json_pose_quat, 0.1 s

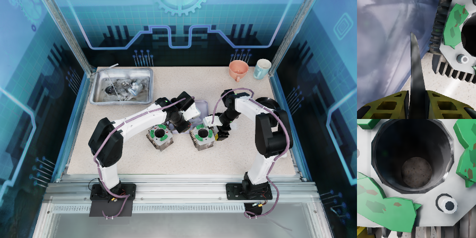R 278 -160 66, -16 47 -87, 95 32 -1, 72. L 281 -18 123, 20 -29 -94, -85 -53 -2, 17. Camera -169 2 960, 50 1 -86, 0 -100 -1
{"right": {"position": [0.278, -0.160, 0.066], "rotation": [0.211, -0.566, -0.783, -0.147], "gripper": 0.072}, "left": {"position": [0.281, -0.018, 0.123], "rotation": [0.078, 0.860, -0.478, 0.161], "gripper": 0.017}}

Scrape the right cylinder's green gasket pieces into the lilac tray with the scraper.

{"right": {"position": [0.278, -0.158, 0.068], "rotation": [0.214, -0.561, -0.785, -0.150], "gripper": 0.047}, "left": {"position": [0.293, -0.025, 0.152], "rotation": [0.077, 0.851, -0.486, 0.185], "gripper": 0.000}}
